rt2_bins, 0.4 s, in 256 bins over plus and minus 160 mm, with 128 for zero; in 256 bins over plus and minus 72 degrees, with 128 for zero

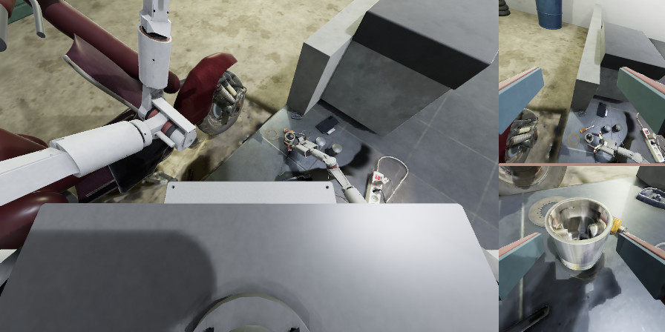R 654 -247 40, 71 41 -57, 50 -87 0, 77. L 721 -57 766, 70 -57 -44, -55 -82 18, 78. Base. Camera 117 1 947, 37 0 -93, 0 -100 0

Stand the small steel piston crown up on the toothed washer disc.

0 132 131 123 128 128 128 12 128 128 128 128 128 128 0 128 128 128
